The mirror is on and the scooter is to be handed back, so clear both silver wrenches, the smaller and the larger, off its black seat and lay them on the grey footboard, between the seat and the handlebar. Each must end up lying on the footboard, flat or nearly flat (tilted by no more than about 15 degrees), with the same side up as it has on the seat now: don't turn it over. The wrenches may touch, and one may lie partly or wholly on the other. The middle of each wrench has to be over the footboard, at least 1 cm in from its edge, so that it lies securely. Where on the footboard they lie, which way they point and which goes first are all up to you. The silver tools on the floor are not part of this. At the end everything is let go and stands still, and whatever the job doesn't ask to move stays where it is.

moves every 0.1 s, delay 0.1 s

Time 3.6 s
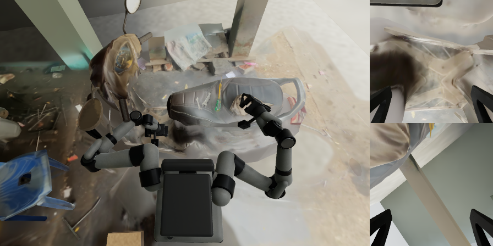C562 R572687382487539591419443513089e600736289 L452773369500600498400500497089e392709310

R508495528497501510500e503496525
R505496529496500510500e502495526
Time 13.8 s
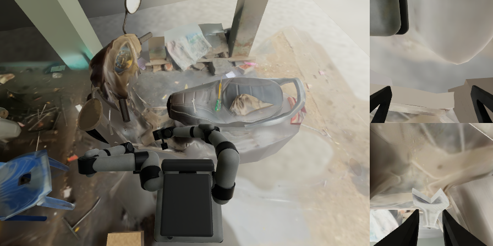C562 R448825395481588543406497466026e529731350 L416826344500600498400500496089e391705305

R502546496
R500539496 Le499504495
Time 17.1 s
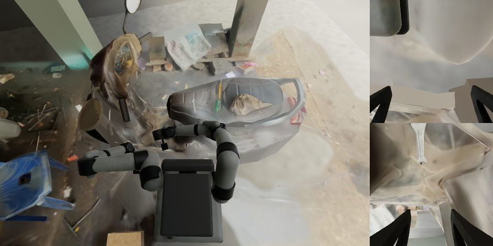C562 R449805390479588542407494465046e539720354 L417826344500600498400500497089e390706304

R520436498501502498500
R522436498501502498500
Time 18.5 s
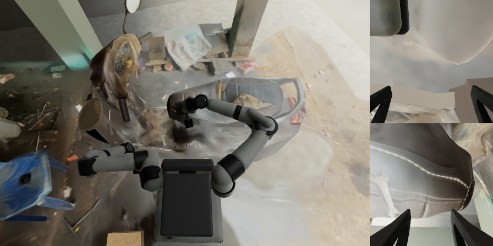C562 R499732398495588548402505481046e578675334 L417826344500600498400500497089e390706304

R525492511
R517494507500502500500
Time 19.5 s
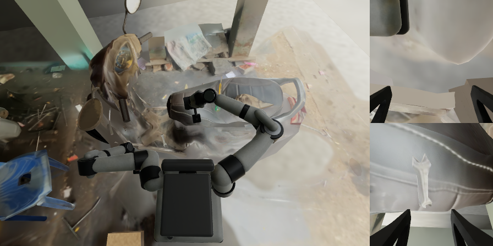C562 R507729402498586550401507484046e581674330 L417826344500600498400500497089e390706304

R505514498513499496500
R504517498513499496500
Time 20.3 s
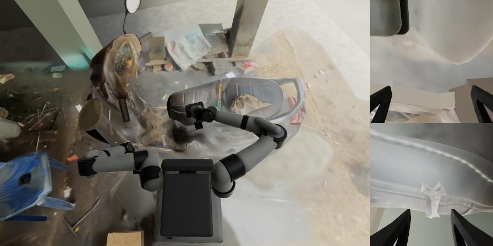C562 R509738402503570571403519485046e585678327 L417826344500600498400500497089e390706304

R500509502
R501510502
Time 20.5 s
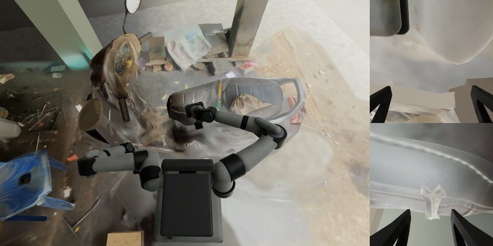C562 R509739403502570572403519485046e585679328 L417826344500600498400500497089e390706304

R501510503
R500509502e497499502
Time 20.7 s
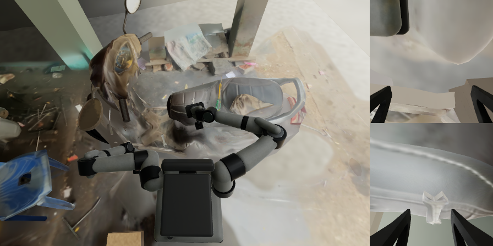C562 R510740403502569572403519485046e585679328 L417826344500600498400500497089e390706304

R500508501500500500460e497498501
R501508500499500500460
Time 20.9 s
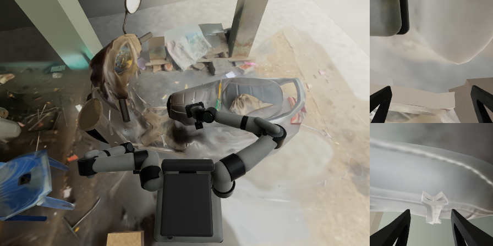C562 R510740404503569573403519486033e585679328 L417826344500600498400500497089e390706304

R500510497498500500468
R500508497498500500479
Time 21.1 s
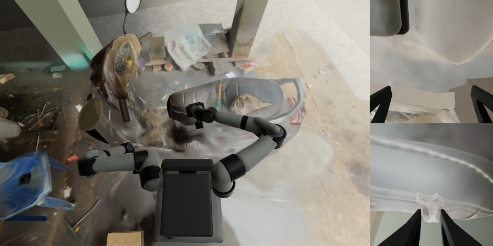C562 R510740404503569573403519486022e585678328 L417826344500600498400500497089e390706304

R500508497498500500479
R500507498499500500479
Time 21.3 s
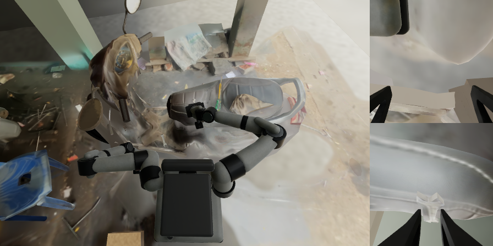C562 R510740404503569573403519486022e585678328 L417826344500600498400500497089e390706304

R500507498
R500508497
R500507497
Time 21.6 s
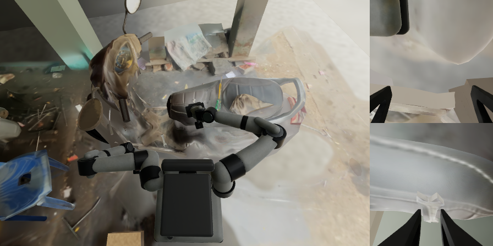C562 R510740404503568573403519485022e585678328 L417826344500600498400500497089e390706304

R500507497
R500507497
R500507497
R500507497
R500507497
R500507497
R500507497
R500507497
R500507497
R500507497
R499498497
R498488497
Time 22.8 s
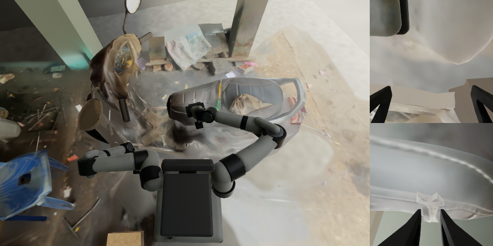C562 R510740404503568573403519485022e585678328 L417826344500600498400500497089e390706304

R487476496498499501490
R477467497499498501490
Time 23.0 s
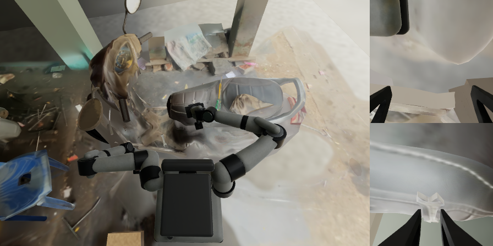C562 R509739403502571570403518485022e584678328 L417826344500600498400500497089e390706304

R459473495499497502490
R447488491498496503490
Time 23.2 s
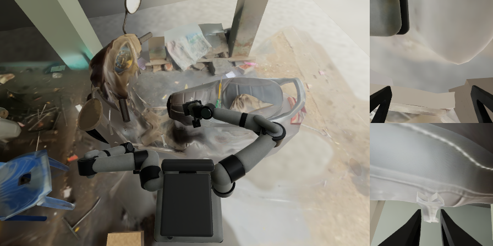C562 R502731402500572570403517483022e581676331 L417826344500600498400500497089e390706304

R436505487496494504490
R433515487495494505490
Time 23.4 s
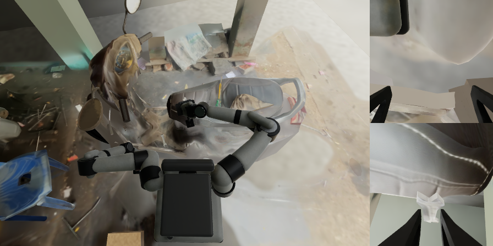C562 R490732400496573568403514479022e575677336 L417826344500600498400500497089e390706304

R434525487494495505490
R437532486494495505490
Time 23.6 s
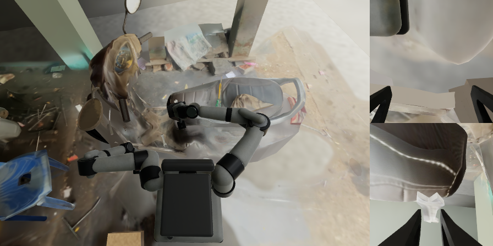C562 R477736398490576565404509475022e568681343 L417826344500600498400500497089e390706304

R444542487493494506490
R450549489492494506490
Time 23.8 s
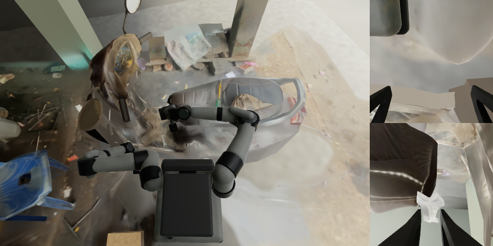C562 R465744395485578560404505471022e561687349 L417826344500600498400500497089e390706304

R456555493492495506490
R460557496493496506490
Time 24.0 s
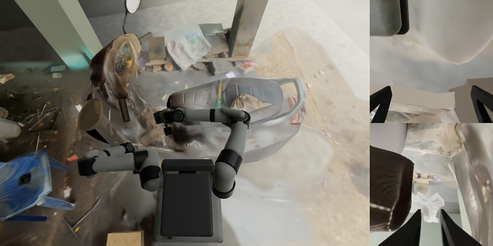C562 R457755395481581555405499468022e554694353 L417826344500600498400500497089e390706304

R466560497494497505490
R471561498496498503490
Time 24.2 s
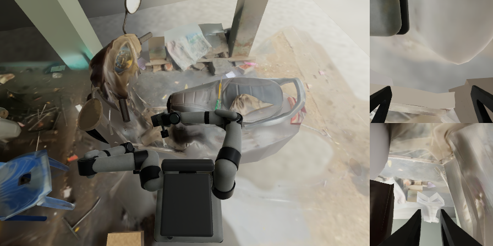C562 R452765395478583552406496467022e550700354 L417826344500600498400500497089e390706304

R478563499498499502490
R481564499498499502490
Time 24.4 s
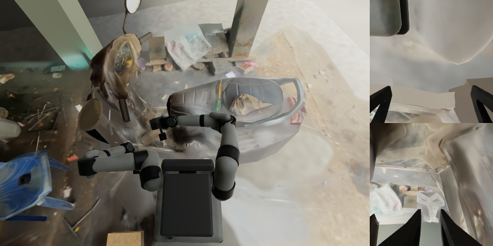C562 R448778396477583550406494466022e545708355 L417826344500600498400500497089e390706304

R485565499
R487565500
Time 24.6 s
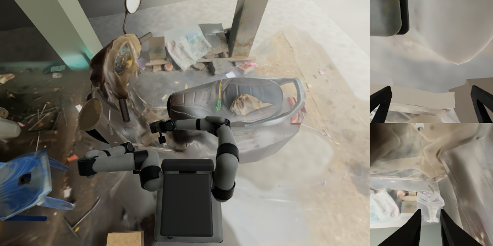C562 R445796396476584549406493466022e539718354 L417826344500600498400500497089e390706304

R489565497
R489565495
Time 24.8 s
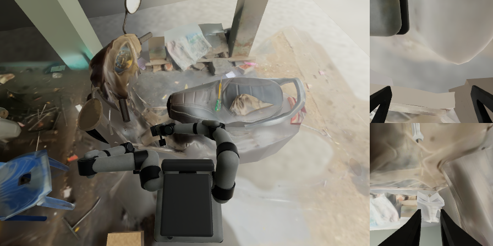C562 R445806397476584549406493466022e535724353 L417826344500600498400500497089e390706304

R490561493
R490558491499500502490
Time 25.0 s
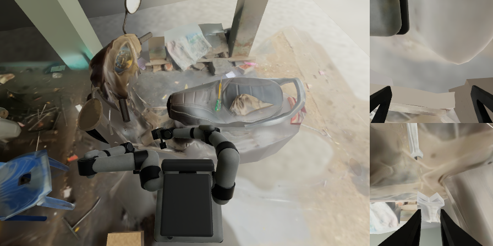C562 R444823396476584548406493466022e528733349 L417826344500600498400500497089e390706304

R491548490
R492541489
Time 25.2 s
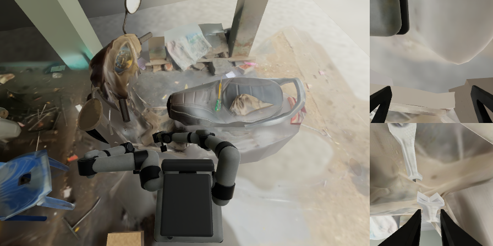C562 R444835395477585548406493467022e522739345 L417826344500600498400500497089e390706304

R493532490
R491523489
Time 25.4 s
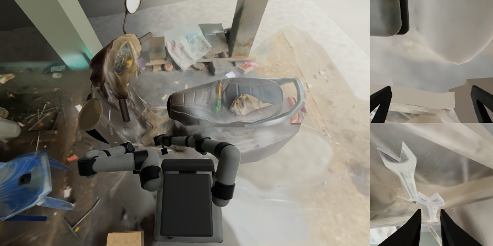C562 R444843393476585548406493465022e517742342 L417826344500600498400500497089e390706304

R493513493
R494507496
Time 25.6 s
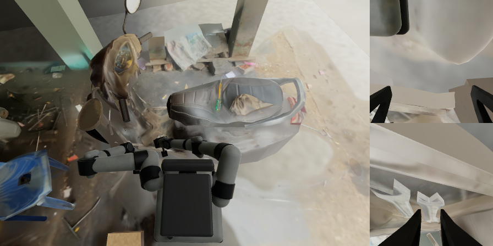C562 R443847391476585547406493466022e514744340 L417826344500600498400500497089e390706304

R495501499
R497499501
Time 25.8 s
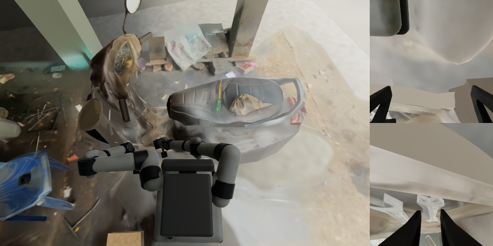C562 R442847391475585547406492465022e512744339 L417826344500600498400500497089e390706304

R498498501
R498498501
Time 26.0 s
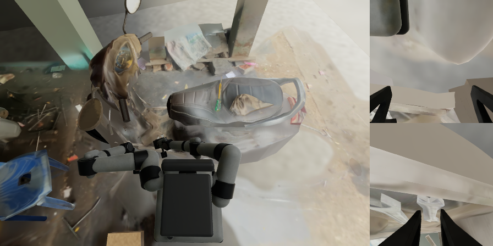C562 R442847391475585547406492465022e512744339 L417826344500600498400500497089e390706304

R498499501
R499499501
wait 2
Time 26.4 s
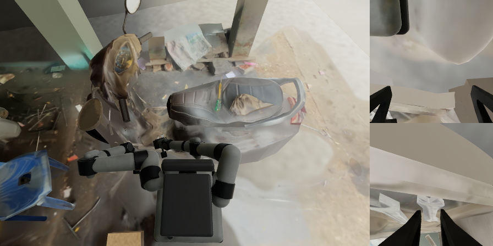C562 R442847391475584548406492466022e512744339 L417826344500600498400500497089e390706304

hold
R500499501500500500515
R500500501500500500515
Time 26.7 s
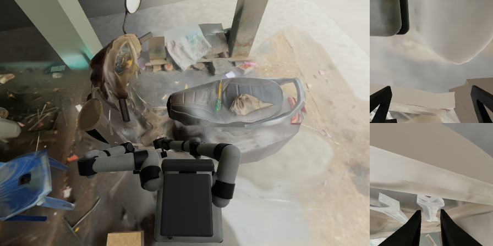C562 R442847391475584548406492466022e512744339 L417826344500600498400500497089e390706304

R500500500500500500514
hold
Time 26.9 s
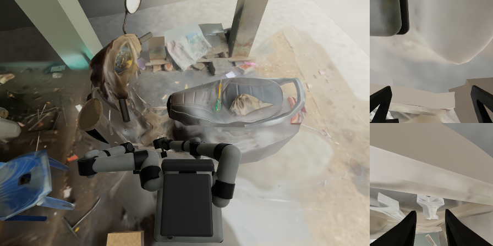C562 R442847391475584548406492466035e512744339 L417826344500600498400500497089e390706304

hold
hold
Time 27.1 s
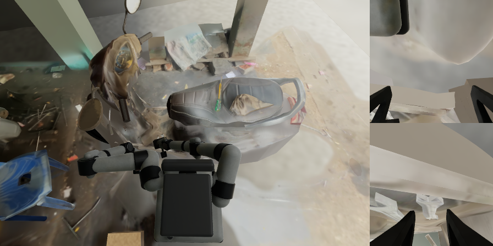C562 R442847391475584548406492466036e512744339 L417826344500600498400500497089e390706304

hold
R500490500
R500479499
R500466500
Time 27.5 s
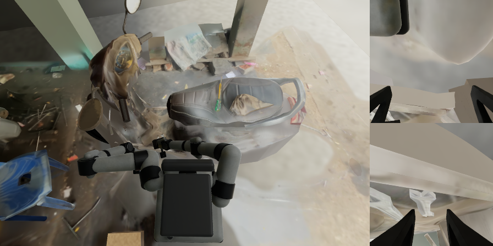C562 R439842389473584547407489466036e516743341 L417826344500600498400500497089e390706304

R505462500
R505460497
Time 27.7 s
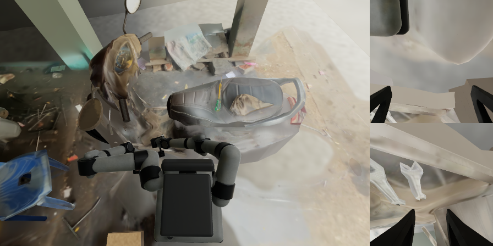C562 R439834389473584547407490466036e522741344 L417826344500600498400500497089e390706304

R502460496
R502467495
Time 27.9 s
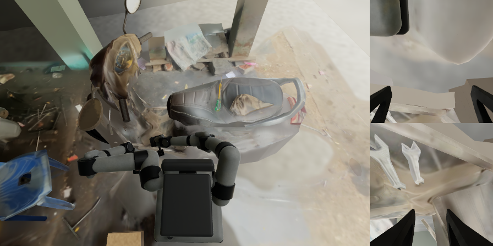C562 R439828388474584547407490465036e526738346 L417826344500600498400500497089e390706304

R502474496
R503487499
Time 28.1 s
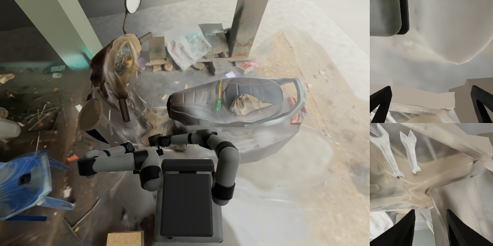C562 R438821386473584547407490465036e529735348 L417826344500600498400500497089e390706304

R503496501
R502501500
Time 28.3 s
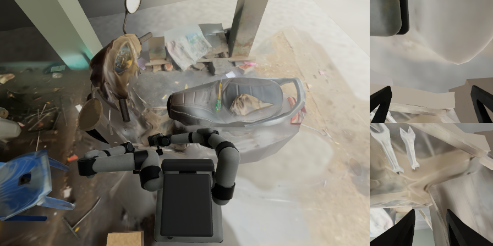C562 R438819385473584547407490465036e530734349 L417826344500600498400500497089e390706304

R503501501
hold
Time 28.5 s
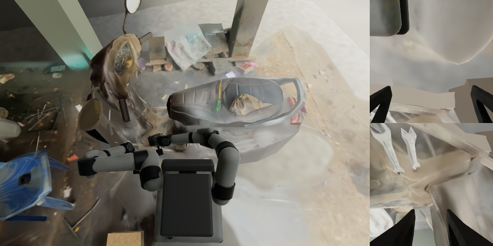C562 R438819385473584548407491465036e530734349 L417826344500600498400500497089e390706304

hold
R502501501
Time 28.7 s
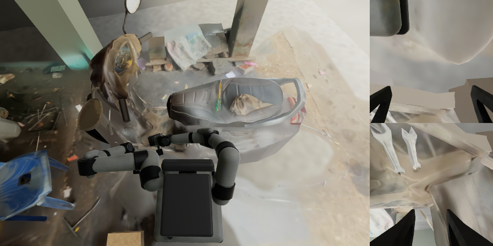C562 R438819386474584548407491465036e530734349 L417826344500600498400500497089e390706304

hold
hold
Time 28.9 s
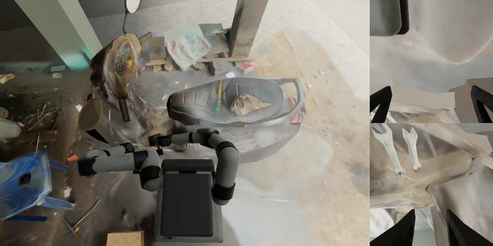C562 R439819386474584548407491465036e530734349 L417826344500600498400500497089e390706304

hold
hold
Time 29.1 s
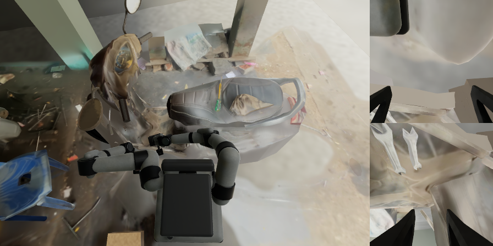C562 R439819386474584548407491465036e530734349 L417826344500600498400500497089e390706304

hold
hold
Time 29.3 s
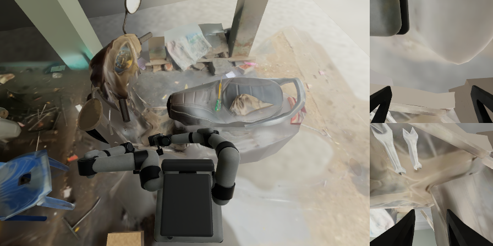C562 R439819386474584548407491465036e530734349 L417826344500600498400500497089e390706304

hold
hold
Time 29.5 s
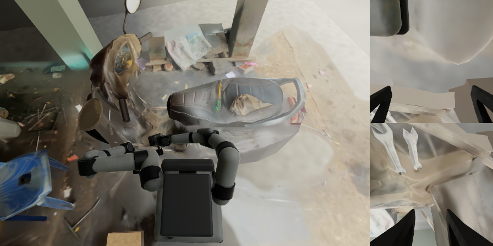C562 R439819386474584548407491465036e530734349 L417826344500600498400500497089e390706304

hold
hold
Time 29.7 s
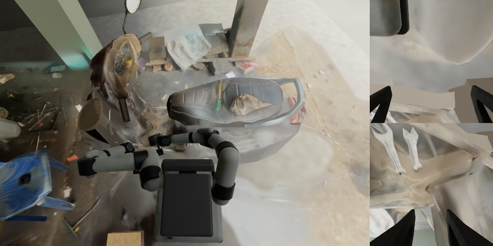C562 R439819386474584548407491465036e530734349 L417826344500600498400500497089e390706304

hold
hold
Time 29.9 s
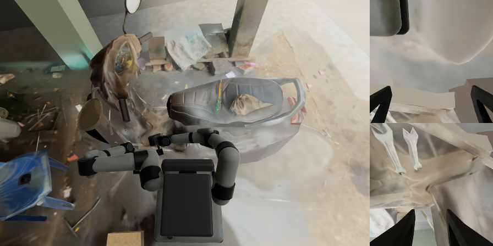C562 R439819386474584548407491465036e530734349 L417826344500600498400500497089e390706304

done
